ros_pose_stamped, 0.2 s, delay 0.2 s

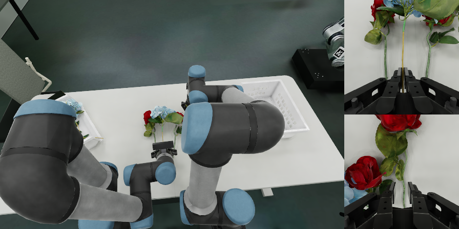R 498 -170 96, -10 2 -99, -21 -98 0, 22. L 315 5 67, 68 3 -73, 4 -100 0, 4. Camera -99 -19 976, 57 -4 -82, -9 -100 -2
right_pose: {position: {x: 0.4979, y: -0.1699, z: 0.0965}, orientation: {x: -0.993, y: 0.104, z: 0.051, w: 0.003}}
right_gripper: {position: 0.0219}
left_pose: {position: {x: 0.3145, y: 0.0045, z: 0.0670}, orientation: {x: -0.931, y: -0.016, z: -0.365, w: 0.008}}
left_gripper: {position: 0.0039}

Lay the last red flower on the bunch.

right_pose: {position: {x: 0.4968, y: -0.1728, z: 0.0884}, orientation: {x: -0.993, y: 0.105, z: 0.053, w: 0.003}}
right_gripper: {position: 0.0220}
left_pose: {position: {x: 0.3144, y: 0.0042, z: 0.0671}, orientation: {x: -0.931, y: -0.016, z: -0.365, w: 0.008}}
left_gripper: {position: 0.0000}
